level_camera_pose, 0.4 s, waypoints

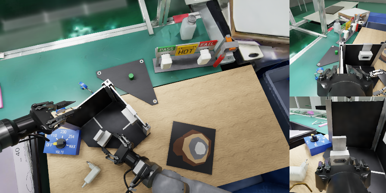R -153 731 50, -75 42 51, 56 -1 83, 56. L -221 564 140, 59 62 51, 66 -1 -75, 27. Camera 768, 0 96 29, 100 0 0
R462683263425542551556499583056 L445641285559562551566499425027

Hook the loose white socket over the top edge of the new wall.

R461663267424542550555500583015 L438632276558563551567498425028
